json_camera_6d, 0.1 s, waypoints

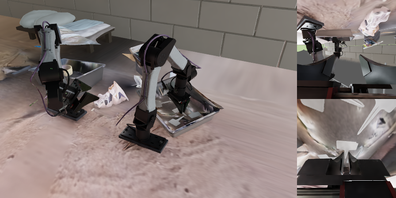R 171 59 1262, -6 76 64, 79 -37 50, 14. L -258 -23 1107, 61 33 72, -52 -52 68, 87. Camera 790, -1 -83 -56
{"right": {"position": [0.171, 0.059, 1.262], "rotation": [-0.616, -0.534, 0.579, 0.786, -0.365, 0.500], "gripper": 0.014}, "left": {"position": [-0.258, -0.023, 1.107], "rotation": [-0.601, 0.785, 0.146, -0.519, -0.523, 0.676], "gripper": 0.087}}

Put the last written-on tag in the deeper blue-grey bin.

{"right": {"position": [0.164, 0.014, 1.233], "rotation": [-0.619, -0.537, 0.573, 0.784, -0.381, 0.489], "gripper": 0.000}, "left": {"position": [-0.259, -0.024, 1.107], "rotation": [-0.601, 0.786, 0.147, -0.519, -0.524, 0.676], "gripper": 0.087}}
